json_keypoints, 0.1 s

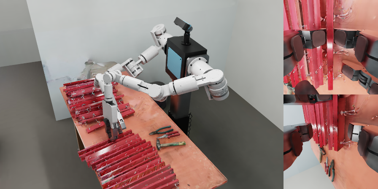R 542 163 69, -12 83 -55, 5 -54 -84, 101. L 628 193 29, 8 30 -95, 18 -94 -28, 11. Camera 871 1474 1298, -28 -78 -56, -94 34 0
{"right": {"points": [557.1, 64.0, 134.9, 539.3, 196.3, 120.1, 545.3, 130.5, 18.8]}, "left": {"points": [618.4, 157.7, 143.7, 630.5, 178.6, 25.2, 624.9, 207.6, 33.7]}}

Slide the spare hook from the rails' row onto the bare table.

{"right": {"points": [557.1, 63.9, 135.0, 539.4, 196.2, 120.0, 545.3, 130.5, 19.0]}, "left": {"points": [618.2, 155.1, 152.3, 630.2, 176.9, 34.0, 624.9, 204.0, 42.0]}}
